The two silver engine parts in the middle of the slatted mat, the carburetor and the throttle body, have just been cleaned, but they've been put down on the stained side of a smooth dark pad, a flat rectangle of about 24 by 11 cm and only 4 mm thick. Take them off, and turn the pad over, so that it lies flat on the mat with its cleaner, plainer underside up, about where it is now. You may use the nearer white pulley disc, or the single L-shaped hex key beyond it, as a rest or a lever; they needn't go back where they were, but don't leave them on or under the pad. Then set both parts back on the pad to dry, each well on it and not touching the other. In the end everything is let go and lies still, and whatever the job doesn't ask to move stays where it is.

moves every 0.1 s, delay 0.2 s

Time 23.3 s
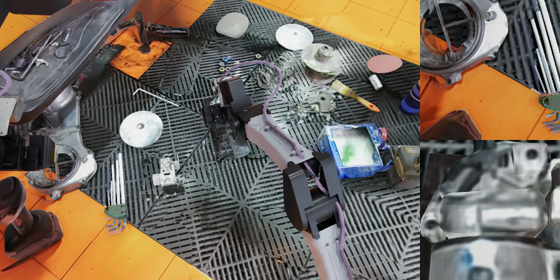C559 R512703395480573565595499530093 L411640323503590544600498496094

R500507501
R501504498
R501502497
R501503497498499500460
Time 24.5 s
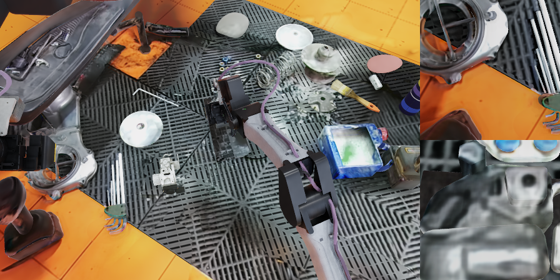C559 R511706399479572566595500530065 L411640323503590544600498496094

R500455500
R497456506505500502490
R495458511508500503490
R494463513510500504490
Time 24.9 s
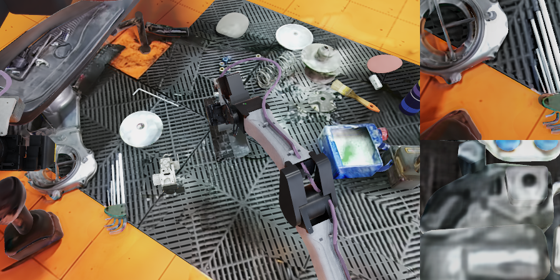C559 R513705395482579558595499531065 L411640323503590544600498496094

R494465514511500504490
R493465516512500505490
R493464517512500505490
R493465516512500505490
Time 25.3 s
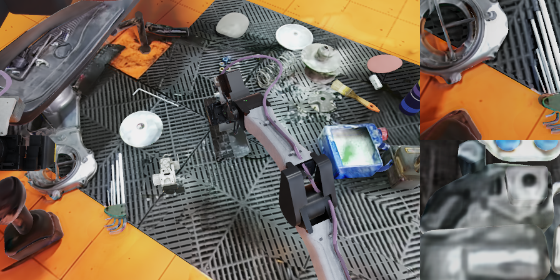C559 R513704394483581556595499531065 L411640323503590544600498496094

R493466516512500505490
R494470514510500504490
R496473510508500503490
R497477507506500502490
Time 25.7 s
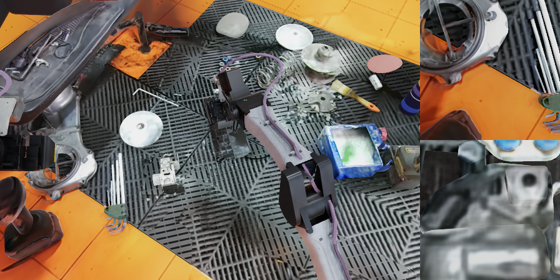C559 R512701396482578560595499531065 L411640323503590544600498496094

R499484504504500502490
R500489500
R500490499
R500492499
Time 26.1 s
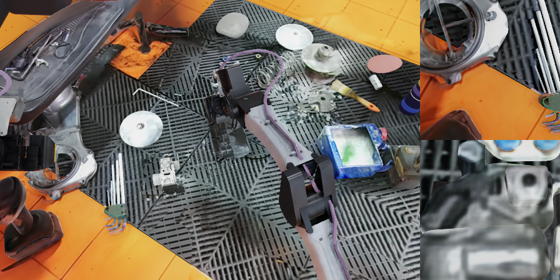C559 R511698398480575563595500531065 L411640323503590544600498496094

R501497499
R501504499
R500509498
R500509498
